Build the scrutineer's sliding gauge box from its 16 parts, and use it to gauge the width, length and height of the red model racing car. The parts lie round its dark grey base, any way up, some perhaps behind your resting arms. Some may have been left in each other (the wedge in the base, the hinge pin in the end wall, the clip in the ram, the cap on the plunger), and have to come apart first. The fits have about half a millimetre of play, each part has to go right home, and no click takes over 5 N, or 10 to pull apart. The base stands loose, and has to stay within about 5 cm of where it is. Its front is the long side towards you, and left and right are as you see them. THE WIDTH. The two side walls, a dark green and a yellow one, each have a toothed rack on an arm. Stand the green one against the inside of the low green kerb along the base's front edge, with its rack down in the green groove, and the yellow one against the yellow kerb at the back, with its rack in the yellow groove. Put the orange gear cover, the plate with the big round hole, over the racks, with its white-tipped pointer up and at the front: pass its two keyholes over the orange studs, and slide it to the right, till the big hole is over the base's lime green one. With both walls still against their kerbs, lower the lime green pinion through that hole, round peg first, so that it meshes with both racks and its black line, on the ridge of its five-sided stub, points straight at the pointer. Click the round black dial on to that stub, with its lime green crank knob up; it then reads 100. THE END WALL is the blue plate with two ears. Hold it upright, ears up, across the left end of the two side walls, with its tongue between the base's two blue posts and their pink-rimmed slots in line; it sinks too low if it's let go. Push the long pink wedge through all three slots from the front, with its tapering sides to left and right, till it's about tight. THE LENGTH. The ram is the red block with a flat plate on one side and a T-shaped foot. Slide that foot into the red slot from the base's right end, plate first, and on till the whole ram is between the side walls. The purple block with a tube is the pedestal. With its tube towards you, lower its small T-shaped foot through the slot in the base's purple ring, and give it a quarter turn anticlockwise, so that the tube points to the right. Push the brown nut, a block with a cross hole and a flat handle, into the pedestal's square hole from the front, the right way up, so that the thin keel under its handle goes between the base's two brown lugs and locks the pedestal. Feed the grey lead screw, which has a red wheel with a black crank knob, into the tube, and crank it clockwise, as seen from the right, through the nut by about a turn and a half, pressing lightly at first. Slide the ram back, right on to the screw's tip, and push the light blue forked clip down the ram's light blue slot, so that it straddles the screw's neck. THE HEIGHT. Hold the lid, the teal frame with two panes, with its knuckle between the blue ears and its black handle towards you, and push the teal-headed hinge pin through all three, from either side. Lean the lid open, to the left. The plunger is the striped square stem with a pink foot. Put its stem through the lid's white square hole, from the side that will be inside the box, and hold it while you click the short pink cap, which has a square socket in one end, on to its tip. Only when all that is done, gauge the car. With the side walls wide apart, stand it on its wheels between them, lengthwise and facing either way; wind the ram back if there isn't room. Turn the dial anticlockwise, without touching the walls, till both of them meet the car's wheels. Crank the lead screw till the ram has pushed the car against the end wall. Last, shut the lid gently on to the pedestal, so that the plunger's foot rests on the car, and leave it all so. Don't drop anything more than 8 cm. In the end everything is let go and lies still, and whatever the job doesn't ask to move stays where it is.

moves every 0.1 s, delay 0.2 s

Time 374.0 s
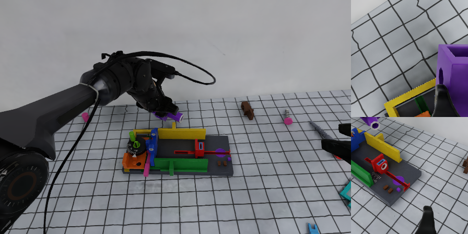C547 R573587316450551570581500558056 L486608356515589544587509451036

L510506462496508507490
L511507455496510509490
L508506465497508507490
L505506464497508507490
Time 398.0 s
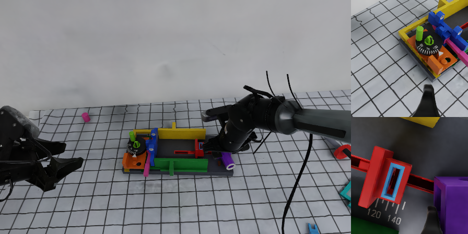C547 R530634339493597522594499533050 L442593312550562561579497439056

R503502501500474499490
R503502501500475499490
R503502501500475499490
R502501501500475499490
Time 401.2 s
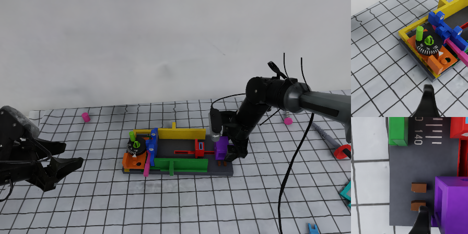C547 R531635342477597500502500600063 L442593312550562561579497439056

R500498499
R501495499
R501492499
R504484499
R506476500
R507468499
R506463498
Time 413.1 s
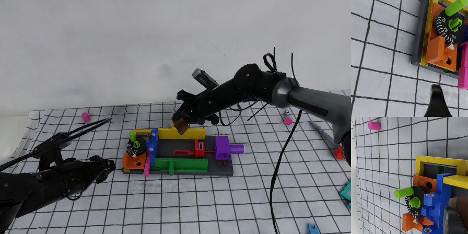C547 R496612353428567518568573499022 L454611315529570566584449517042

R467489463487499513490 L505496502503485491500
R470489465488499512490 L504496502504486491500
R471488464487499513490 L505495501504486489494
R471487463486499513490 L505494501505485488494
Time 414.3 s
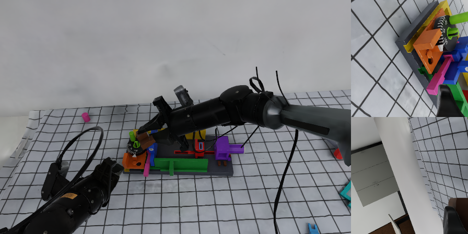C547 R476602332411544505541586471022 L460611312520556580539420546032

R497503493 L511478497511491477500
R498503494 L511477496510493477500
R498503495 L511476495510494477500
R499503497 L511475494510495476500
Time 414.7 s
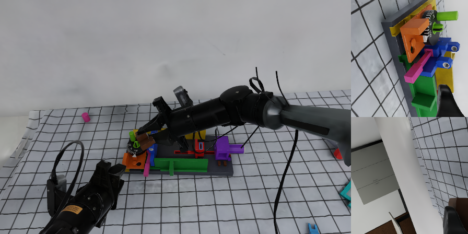C547 R475602331410544503541586471022 L463608310522545586513411544032

R500502499 L511474493510496475500
L509475492509497474500
L508476492509498476500
L507479494508499482500
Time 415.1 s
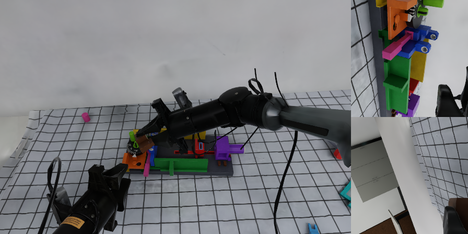C547 R475602330410544502542586471022 L466603307528532591483409537032

L506480495507501485500
L506482495506501488500
L505484495505502488500
L506483495506502488500
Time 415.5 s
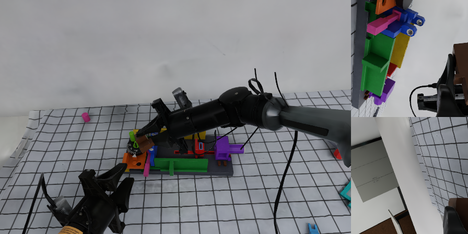C547 R475602330410544502542586471022 L468600305531524592468412534032

L503485496505501491500
L505484496506501491500
L505485495506502491500
L502487497505501493500
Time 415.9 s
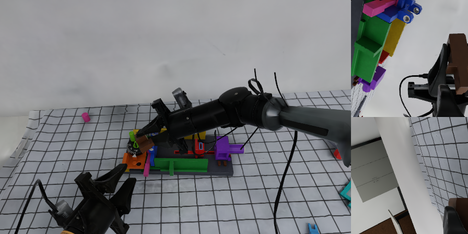C547 R475602330410544502542586471022 L469598304534519592460414533032

L501490498504501496500
L502492499504501499500
L502492499504501499500
L501492499504501499500
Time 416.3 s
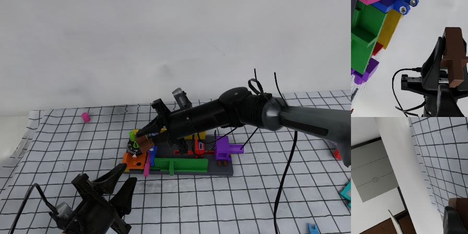C547 R475602330410544502542586471022 L469597304535517592456416532032

L501492499504501499500
L501494499503501500500
L502495499
L501497500
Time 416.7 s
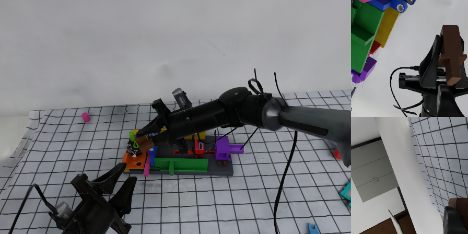C547 R475602330410544502542586471022 L469596304535515592456416530032

L500497500
hold
hold
hold
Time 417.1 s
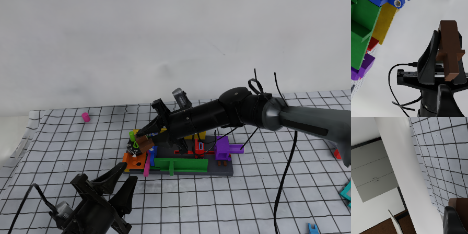C547 R475602330410544502542586471022 L470595303536514592456415530032

hold
hold
L502501504
L504501508
L509501517
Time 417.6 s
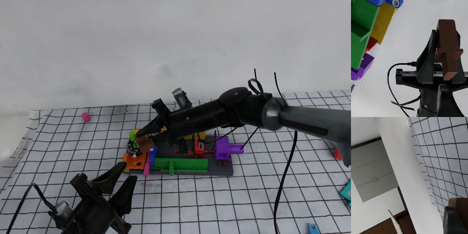C547 R475602330410544502542586471022 L469595304535513593456415529032

L515499524499501500500
L514501519
L513502518
L510504517
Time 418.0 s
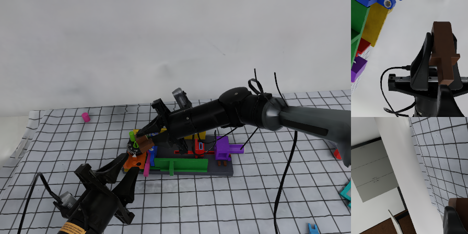C547 R475602330410544502542586471022 L472594310535513593456415529032

L510503517
L509503515
L508503513
L507503511
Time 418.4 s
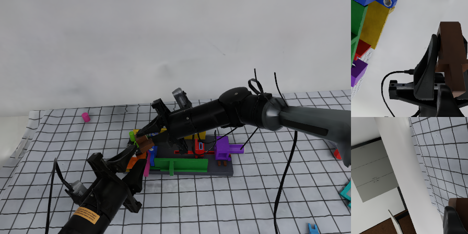C547 R475602330410544502542586471022 L474595315535514592457415529032

L506503510
L506504510
L505503508
L504503507
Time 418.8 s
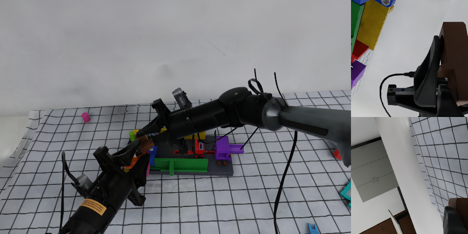C547 R475602330410544502542586471022 L476595317536514592457415530032

L504502507
L503503505
L503503504
L502503503
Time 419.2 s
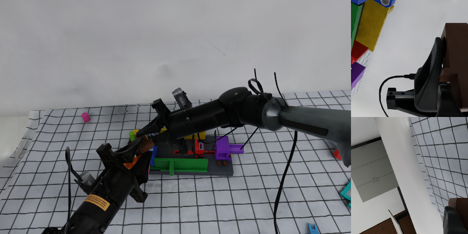C547 R475602330410544502542586471022 L476595319536514592457415530032

L502502502
L502502502500500500468
L502502502500500500468
L502501502500500499483
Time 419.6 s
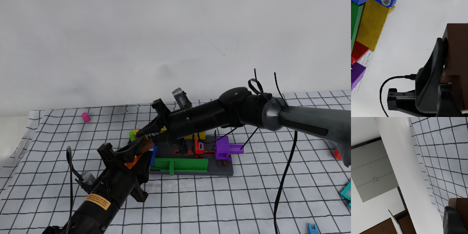C547 R475602330410544502542586471022 L476596319536515592457415530015

L501499502500500499489
L501499501500500500489
L500499501500500500489
hold
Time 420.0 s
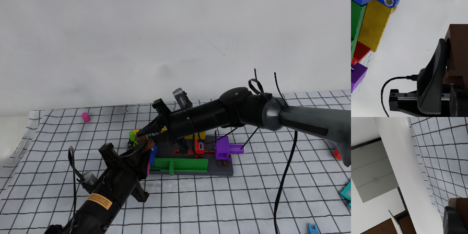C547 R475603330410544502542586471022 L477596319536515592457415530012

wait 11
R499500499501500500514
R499500499501500500513
R499500499501500500511
R502500503
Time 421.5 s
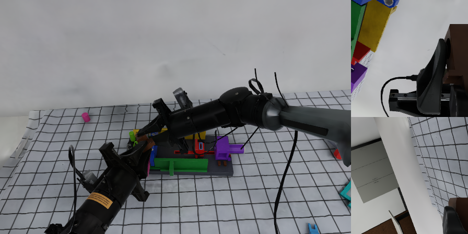C547 R474603329410544501542586472033 L477596320536515592457415531012

R504500506
R504499506
R506498505
R508497505
R515494504
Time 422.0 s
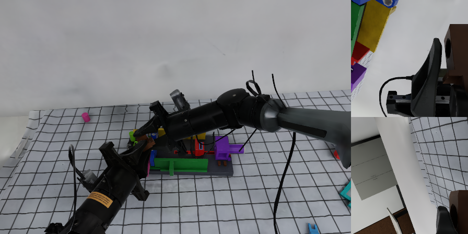C547 R474603328410544501542586472033 L477596320536515592457415531012

R519493502
R516494500
R514494499
R512495498
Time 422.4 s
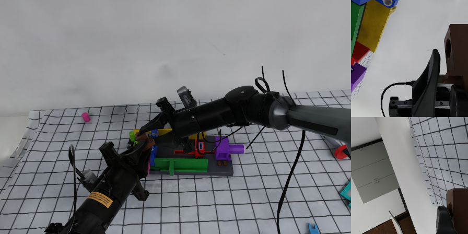C547 R479600330410544504541587471033 L477596320536515592457415530012

R512496497
R512497498
R511498498
R508499498
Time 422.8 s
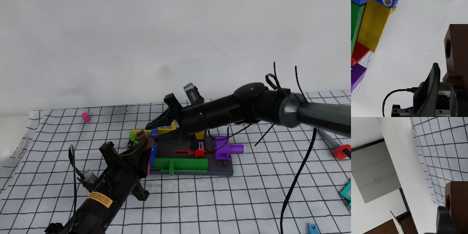C547 R482598330410543504540587471033 L477596320536515592457415531012

R508499497
R508498497
R508498498
R506499498
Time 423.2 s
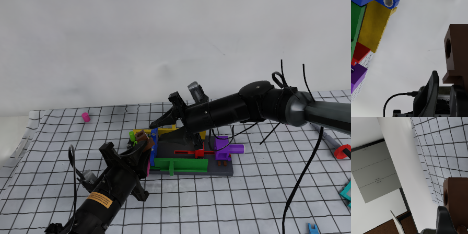C547 R485597330410543504540587471033 L477596319536515592457415531012

R504501498
R503502498
R502502498
R502501498
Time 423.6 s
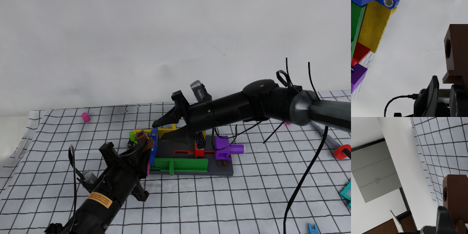C547 R486597330410543503541587471033 L477596319536515592457415531012

R502501499
hold
hold
hold
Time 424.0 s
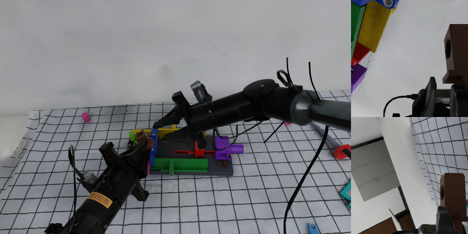C547 R486597329410544502541587472033 L477596319536515592457415531012

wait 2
R507498503503501499500
R514496506506501499500
R527493510511501498505 L506501499500502500490
R535491513515501498505 L512501498499504501490
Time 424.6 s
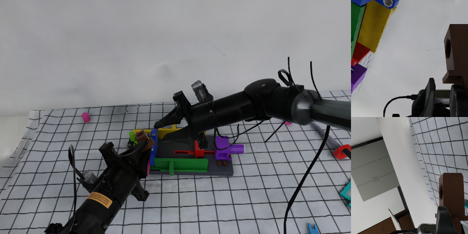C547 R488597330410544504542587473033 L477596319536515592457415531012

R536491512515501497500 L515501497499505501490
R537491510516500497500 L527503494497510503490
R539491508517500496500 L538504492496514505490
R536492507516500496500 L540505491496516506490
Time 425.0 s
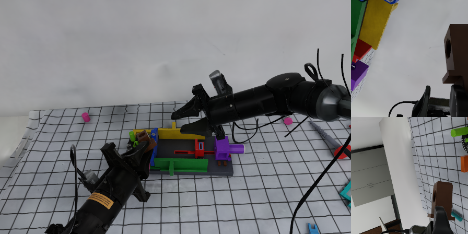C547 R500593334412545512543589486038 L479596319539516591459415532012

R538492505517500495507 L542506489496517507490
R539492504518500495507 L543507487495518508490
R535493503516500495500 L539508488495516508490
R536494502516500494500 L538509486495516509490
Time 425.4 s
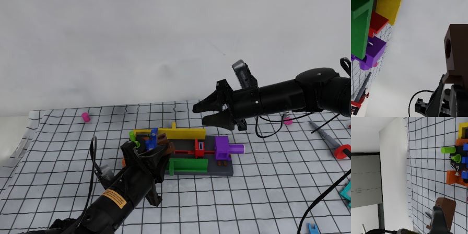C547 R514589337414546522548588505044 L493596315554522581473413542012

R539494500517500493500 L538510483496516510490
R534495499515500494500 L533509485496514509490
R535495497516500493507 L532509484497515511490
R537496496517500492507 L532509482498516513490
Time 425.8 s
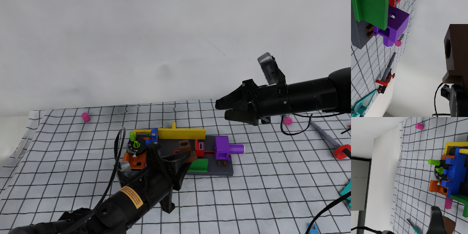C547 R527587337417547531554582519046 L503598311564530571488413548012

R531497496514500493500 L527508484498514511490
R532497494515500491505 L526509483499514512490
R535497492516500490500 L526510482500515514490
R528498493513500492500 L521508486500512512490
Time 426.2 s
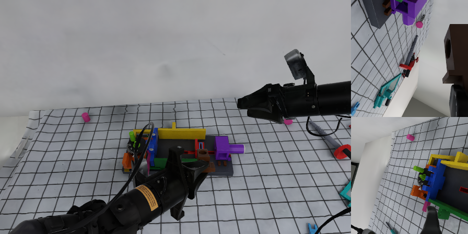C547 R536585336421548538559575530053 L510599307570537561503413549012

R529499492515499490500 L520508486501512514490
R533499489516500489500 L520509485502513516490
R525500491513500491500 L515508488501510513490
R526500489513500490505 L513507489503511515490
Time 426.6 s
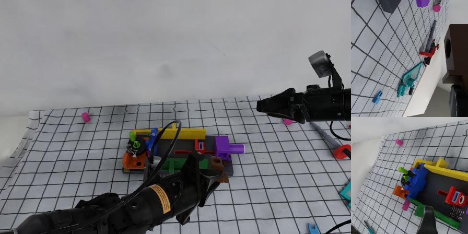C547 R549584332427549548568560543055 L517600302573546551524414544012

R529501487514499488505 L512507489504511517490
R534502483517500484500 L512506490506512520490
R534503481518499483500 L510505492508511521490
R532505479517499482500 L507503496510510522490
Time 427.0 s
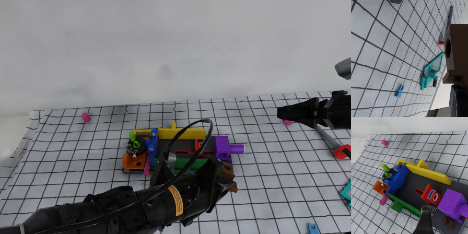C547 R557584329433549555574545550059 L521601299571554545541416537012

R530506479516499482500 L504501500512509523490
R527507478515499481500 L501497505513506523490
R525508478515499481500 L499495508514504522490
R519507483511499484500 L498498512513502522490
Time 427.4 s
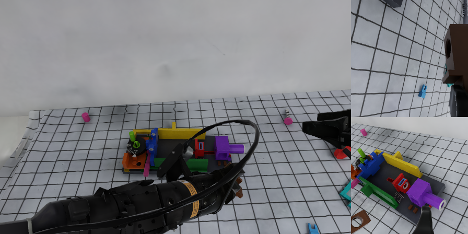C547 R568585321443551564580519557059 L523600298563564545562424520012

R513506488508499488500 L498503515512500522490
R506503494504500494500 L499514517511499523490
R503502497502500497500 L501522518510499525490
L502530518509498525490
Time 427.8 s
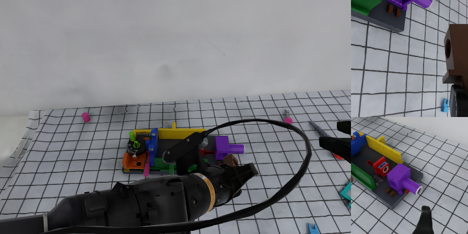C547 R573586317450551570581500558059 L523599302549569553579439507012

L502533518508498525490
L502534518509498525490
L502533519509498525490
L501531519511498525490
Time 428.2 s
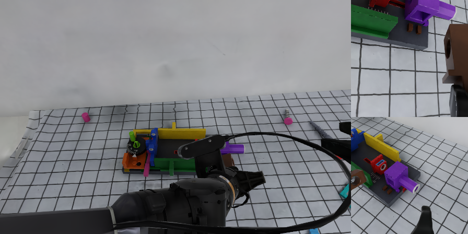C547 R573586316450552570581499558059 L526611307529575560593464501012

L500529519512498525490
L500527517512498522490
L500523515511498518490
L499516512508498513490
